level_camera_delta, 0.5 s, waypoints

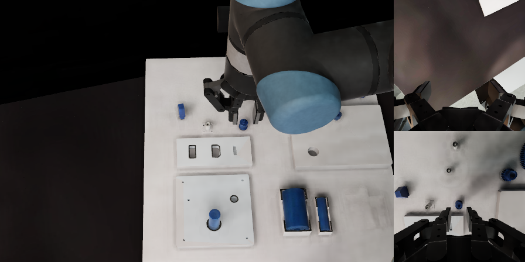R 75 731 422, 0 100 -1, 100 0 3, 25. L -244 481 63, 2 100 0, 92 -2 -39, 85. Camera 789, 0 88 47, 100 0 0

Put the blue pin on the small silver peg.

R500524503501500500499 L500500500
